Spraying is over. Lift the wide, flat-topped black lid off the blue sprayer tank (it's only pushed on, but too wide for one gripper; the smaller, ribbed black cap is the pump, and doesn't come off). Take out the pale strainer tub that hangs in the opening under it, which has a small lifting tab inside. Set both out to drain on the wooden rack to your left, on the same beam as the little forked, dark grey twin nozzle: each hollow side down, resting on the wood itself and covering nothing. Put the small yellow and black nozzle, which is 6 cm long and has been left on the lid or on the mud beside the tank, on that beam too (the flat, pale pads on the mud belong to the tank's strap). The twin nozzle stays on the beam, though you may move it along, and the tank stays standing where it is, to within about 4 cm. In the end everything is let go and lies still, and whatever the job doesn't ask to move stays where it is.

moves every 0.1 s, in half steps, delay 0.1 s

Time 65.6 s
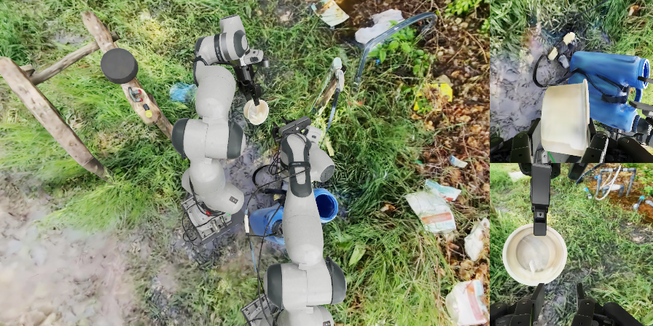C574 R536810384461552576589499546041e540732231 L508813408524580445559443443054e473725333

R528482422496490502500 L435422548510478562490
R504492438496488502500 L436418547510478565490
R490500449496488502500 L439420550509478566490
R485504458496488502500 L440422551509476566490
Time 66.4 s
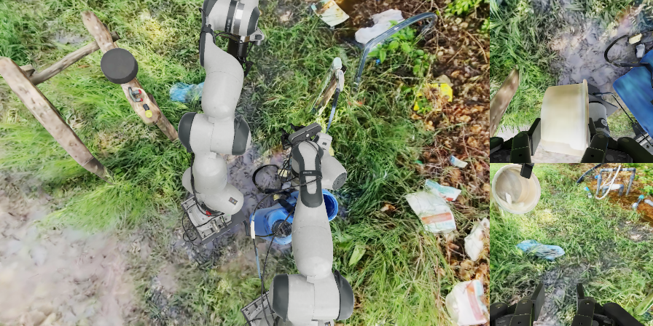C574 R542807376459553575588500548041e543728224 L484789424475587457591506459054e479728340

R494496478 L429428563510478565490
R498496487 L418430569513480565490
R498498496 L408434573513482565490
L394438579516486565490
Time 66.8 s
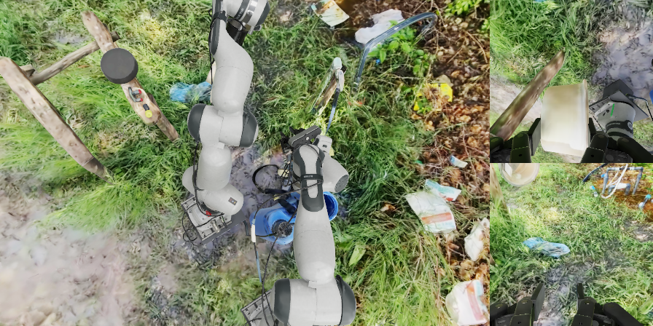C574 R541807373458553573587500550041e543727222 L472779432454579460588536469054e484732348

R499504504 L383442582516488565490
R500504506 L375446585519490565490
R500502506 L369450591519490565490
R500502506 L364454597520494563490
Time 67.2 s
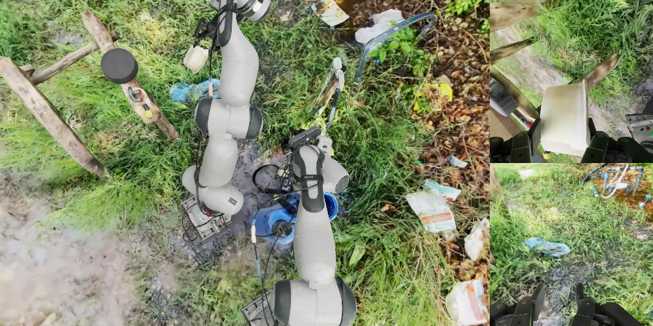C574 R541807373457553573586500550041e543727221 L453770444431562463572566479054e488738356

R500502506 L361458600521494562490
R500502506 L357458601521496562490
R502502507 L354458601521496565490
R503502506 L353458600520496563490
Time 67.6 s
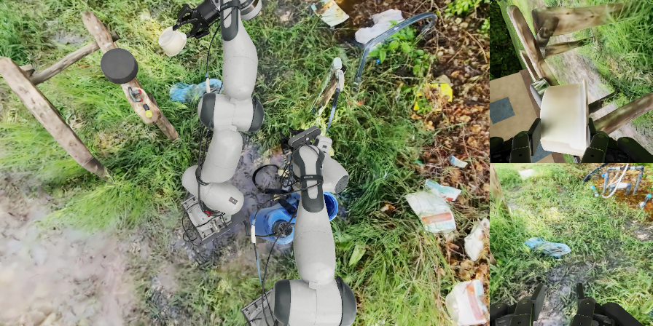C574 R541807373457553573587501550041e543727221 L432762457415540466546588490054e489745365

R503502506 L354458598520496563490
R503502506 L354462587518496556490
R502502507 L355466574517498552490
R502502507 L356474550512498542490
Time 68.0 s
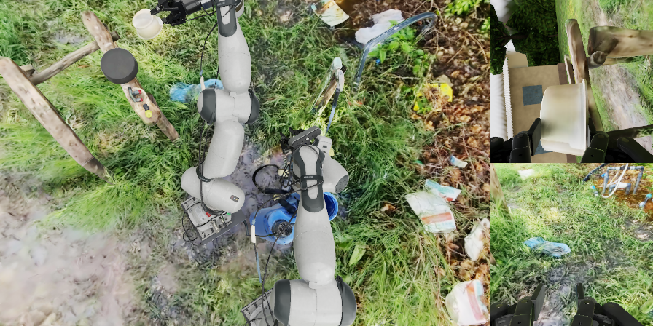C574 R541807373457553573587501550041e543727221 L410756469407515466515599501054e485756375

R502500507 L355478530511498535490
R502498507 L357488502506500522490
R502498504 L358494481505502513490
L366506464
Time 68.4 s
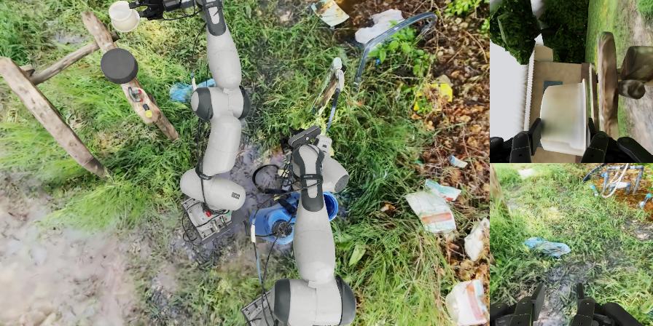C574 R541807373457553573587500550041e543728222 L387752472407498464495600508054e478762381

L374518449
L391530446498504493490
L404538444498504490490
L431538456498506490490
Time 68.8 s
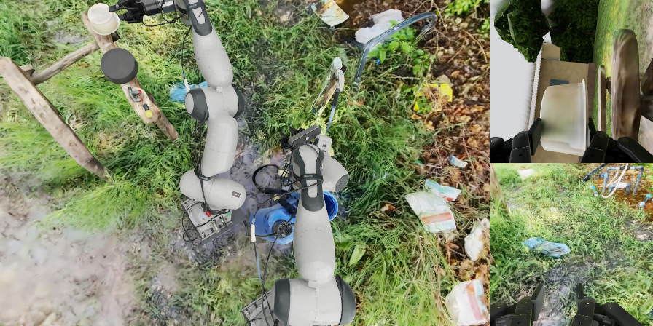C574 R541807373457553573587500550041e543728222 L372752468407495463491599508054e474759379

L452538466498506490490
L473532477498506490490
L485526483498506490490
L490522488500506492490
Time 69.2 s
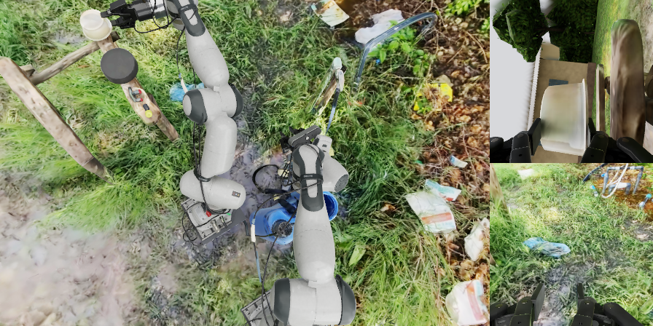C574 R541807373457553573587500550041e543728222 L366754464407495464492599508054e473756377

L491518489498506493490
L491518489498504493490
L490518488498504490490
L491518486498504490490
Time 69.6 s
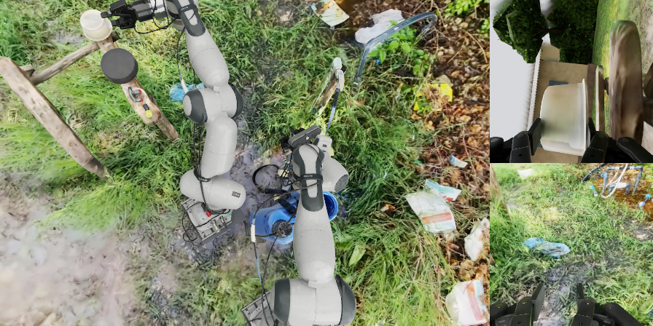C574 R541807373458553573587500550041e543728222 L366755464407495465492599508054e473755377

L491516486498502493490
L494516489
L497514494
L500510500
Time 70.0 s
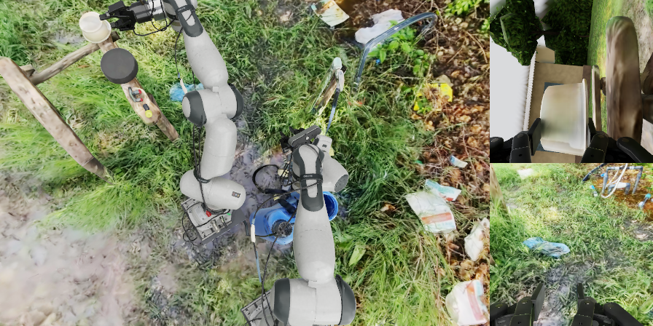C574 R541807373458553573587500550041e543728222 L365756462406499466496600508054e473752374

L500504503
hold
L499496501
L499496501
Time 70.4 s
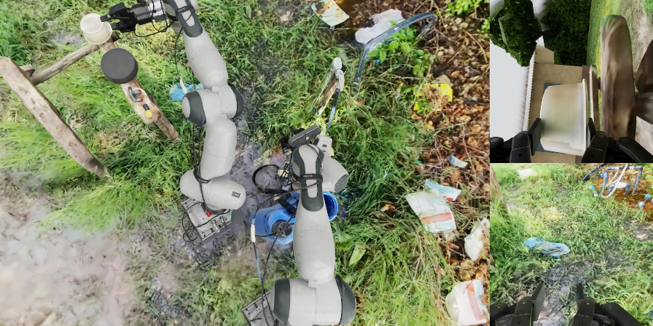C574 R541807373458553573587500550041e543728222 L365757462406499466496600508054e473752374

L499496501
L499500501
L500502503
L500508503
L502516504
L503522506
L502528507
L500530506
L500528503
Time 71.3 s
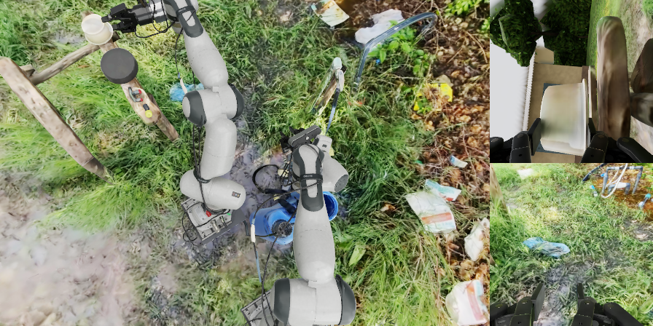C574 R541807373458553573587500550041e543728222 L365759463406499466496600508054e474752374

L499526501
L499526501
L499524501
L499524501
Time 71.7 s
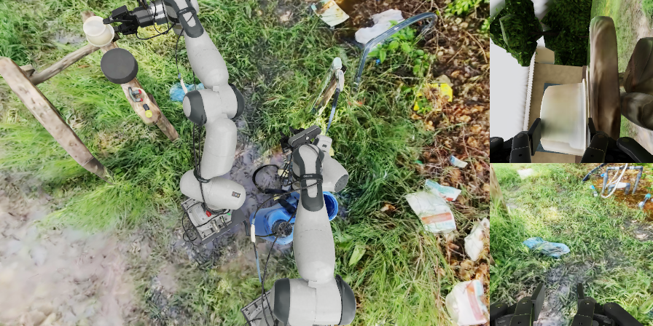C574 R541807373458553573587500550041e543728222 L365762463406498466495600508054e474753375

L499520501
L499518501
L499514501
L499512501
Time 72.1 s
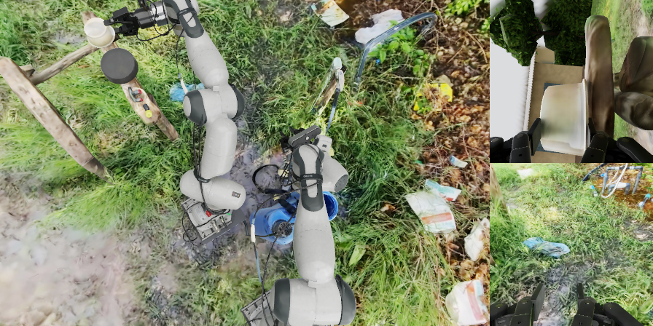C574 R541807373458553573587500550041e543728222 L365764463406498466495600508054e474753375

L499510501
L499510501
L499510501
L499510501
L499510501
L499510501
L499508501
L499508501
L499506501
L499504501
L499504501499498499524
L499504501499498499524
L499504501499498499524
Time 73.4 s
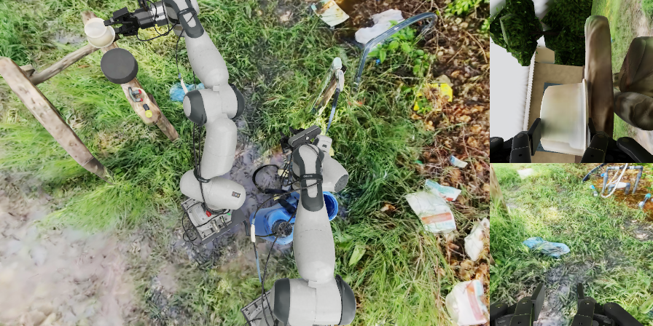C574 R541807373458553573587500550041e543728222 L365764463406498466495600508058e474753375

L499502501499498499517
L499500501501498499507
L499496499
L501494501
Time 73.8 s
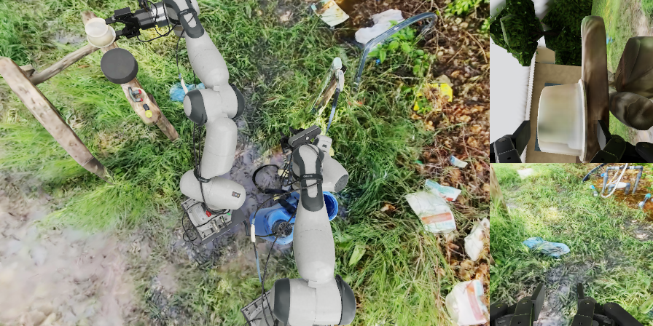C574 R541807373458553573587500550041e543728222 L365765463406498466495600507078e474754376

L506492506
L519494512
L529496516
L544496523
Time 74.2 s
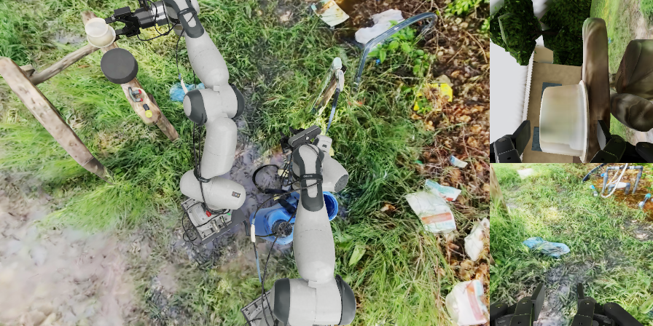C574 R541807373458553573587500550041e543728222 L366765464406499466496599509078e474754376

L560494527
L583488526
L595482525
L605476520
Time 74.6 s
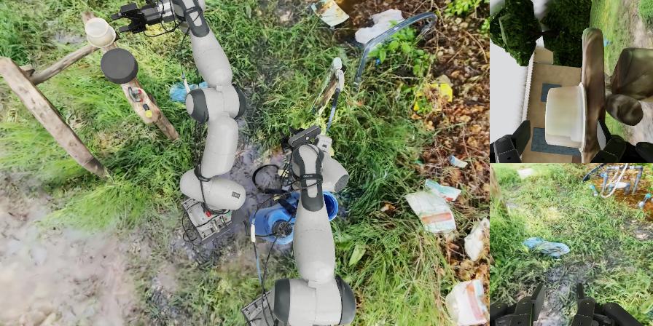C574 R541807373458553573587500550041e543728222 L373764468406499467496599510078e476757378

L609472516
L595476510
L579478507
L550486500
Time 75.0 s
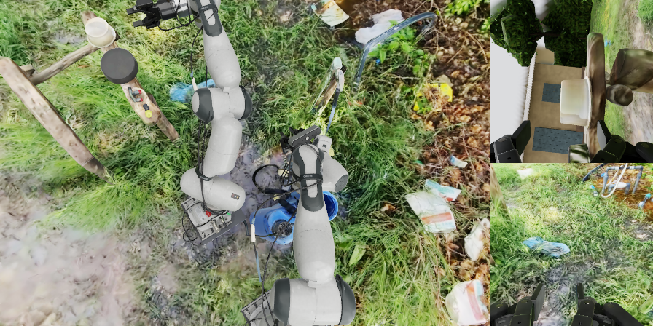C574 R541807373458553573587500550041e543728222 L388761472406499467495599510078e481759378

L525492497
L511498494
L507498493
L507498493
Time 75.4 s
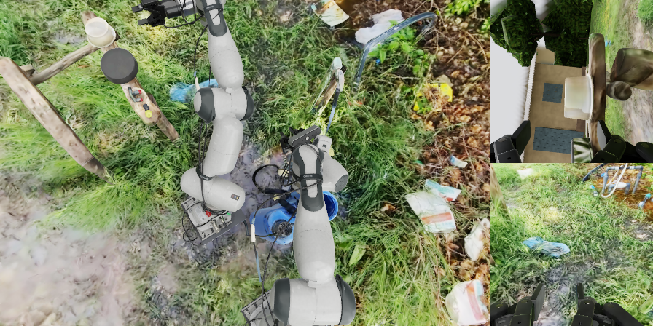C574 R541807373458553573587500550041e543728222 L392760472406498467495599509078e482759379

L506498494
L504498496
hold
hold
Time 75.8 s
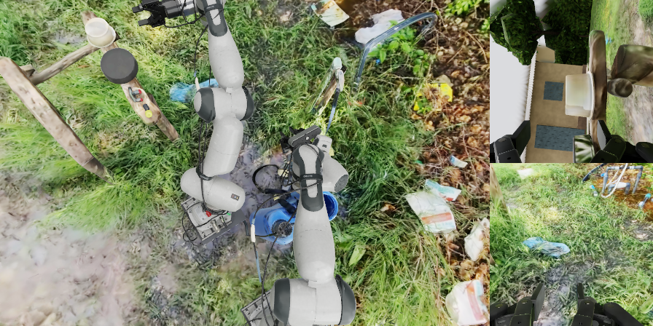C574 R541807373458553573587500550041e543728222 L392759471406498466495600508078e482760379

hold
hold
hold
hold
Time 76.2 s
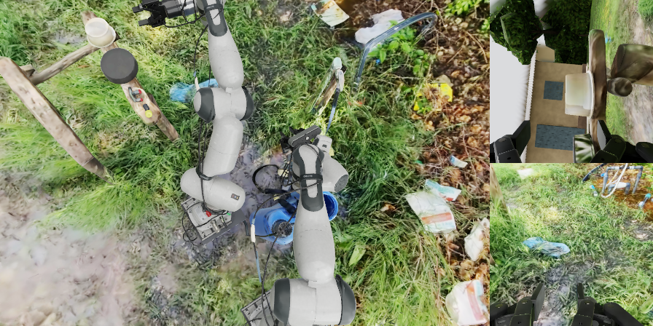C574 R541807373458553573587500550041e543728222 L392760471406499465495600508078e482760379

hold
hold
hold
hold
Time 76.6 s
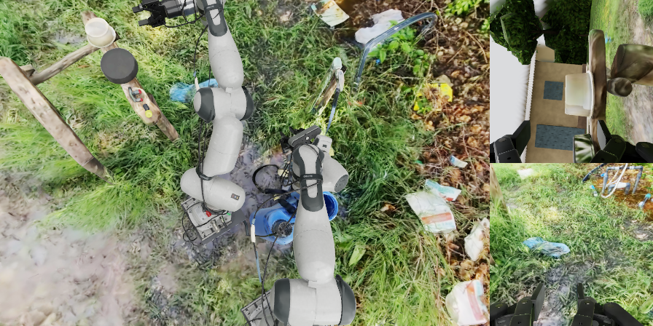C574 R541807373458553573587500550041e543728222 L392760471406499465496600508078e482760379

hold
hold
hold
hold
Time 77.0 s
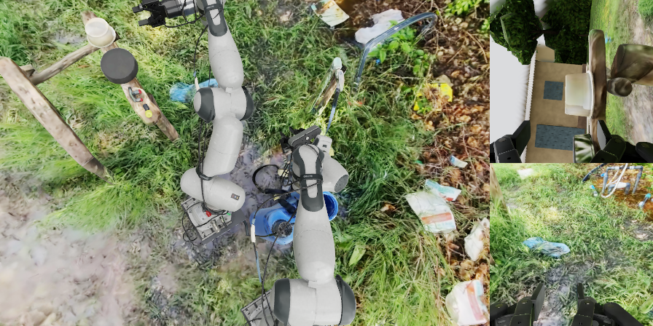C574 R541807373458553573587500550041e543728222 L392760471406499465496600508078e482760379

hold
hold
hold
hold
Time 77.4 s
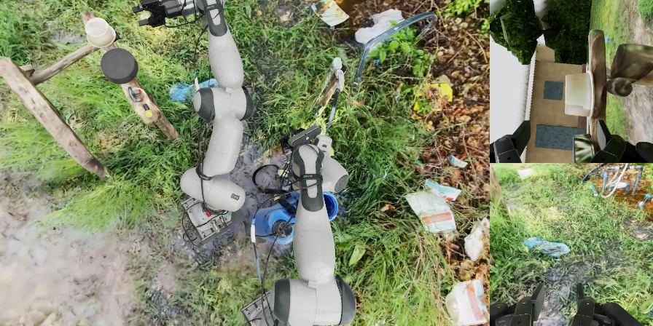C574 R541807373458553573587500550041e543728222 L392760471406499465496600508078e482760379

done
